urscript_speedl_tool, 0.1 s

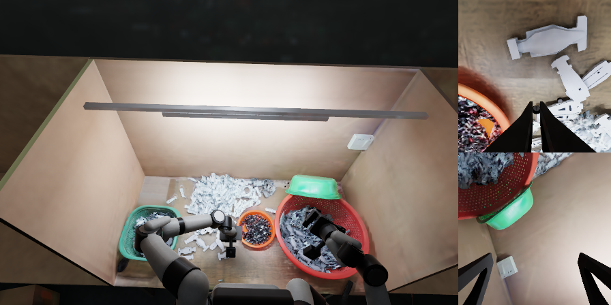R 332 817 366, 0 64 77, -85 -41 34, 89. L 29 1180 420, -2 100 0, -100 -2 1, 7. Camera 1234, 2 77 63, 100 -2 0

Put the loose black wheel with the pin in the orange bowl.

speedl(in_tool([0.000, 0.000, 0.000, 0.00, 0.00, 0.00]), a=5) # right
rq_move(3) # right
speedl(in_tool([-0.068, -0.129, -0.008, 0.05, -0.01, -0.37]), a=5) # left
rq_move(255) # left
